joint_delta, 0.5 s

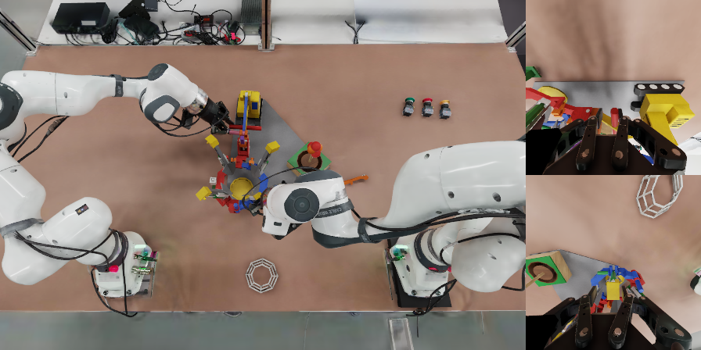R joints 61 3 15 -136 -35 153 -110, 153 24 194, 29 23 -93, -58 81 2, 51. L joints 43 60 -71 -128 55 150 -146, 461 151 116, -5 -51 -86, 100 -8 -1, 32. Camera -83 20 1058, 34 0 -94, 0 -100 0

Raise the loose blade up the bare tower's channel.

R495527497519496518498501 L480482514511489510500499
